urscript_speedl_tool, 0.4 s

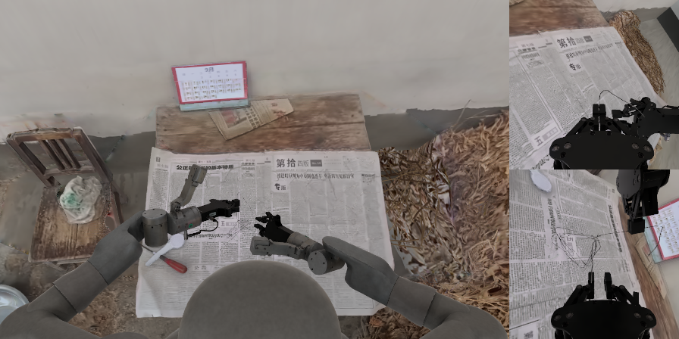R 4 1167 396, -66 50 56, 19 -61 77, 14. L -65 1119 440, 75 48 45, 66 -54 -52, 1. Camera 1293, -1 90 44, 100 1 0

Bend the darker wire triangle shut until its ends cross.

speedl(in_tool([0.005, 0.003, -0.059, 0.01, 0.00, -0.05]), a=5) # right
rq_move(187) # right
speedl(in_tool([0.000, 0.000, 0.000, 0.00, 0.00, 0.00]), a=5) # left
rq_move(255) # left
